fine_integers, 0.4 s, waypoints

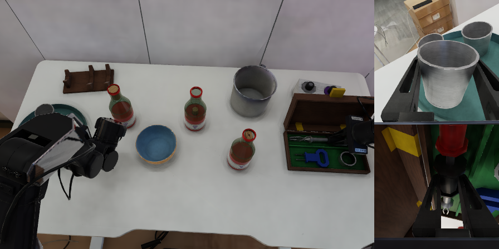R 428 -444 29, 23 28 -93, -97 1 -24, 21. L 374 372 109, 41 90 -15, 86 -43 -26, 55. Camera 52 -4 790, 48 2 -88, 4 -100 0
42844,-44418,2880,-19848,19346,386,2094,37363,37155,10879,-17165,-8029,-12431,5528

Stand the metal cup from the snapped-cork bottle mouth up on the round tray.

42833,-44440,2897,-19852,19352,386,0,36093,41845,6534,-15522,-11335,-13396,1466
